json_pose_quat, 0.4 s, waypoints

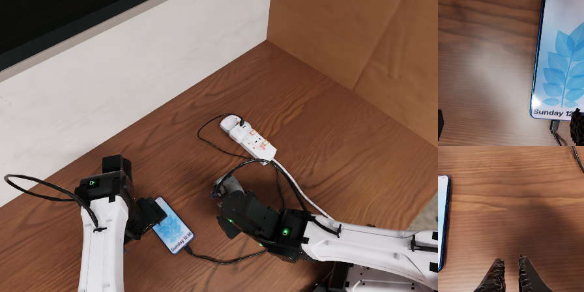R 320 -161 104, 72 -1 -69, -2 -100 -1, 9. L 398 38 86, -7 3 -100, 2 -100 -3, 89. Camera 144 -3 784, 39 -33 -86, -66 -75 -1
{"right": {"position": [0.320, -0.161, 0.104], "rotation": [0.001, -0.919, 0.011, -0.394], "gripper": 0.009}, "left": {"position": [0.398, 0.038, 0.086], "rotation": [0.016, -0.999, -0.011, 0.037], "gripper": 0.089}}

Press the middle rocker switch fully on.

{"right": {"position": [0.324, -0.222, 0.098], "rotation": [0.010, -0.928, -0.032, -0.370], "gripper": 0.000}, "left": {"position": [0.399, 0.052, 0.114], "rotation": [0.008, -1.000, -0.009, 0.007], "gripper": 0.090}}
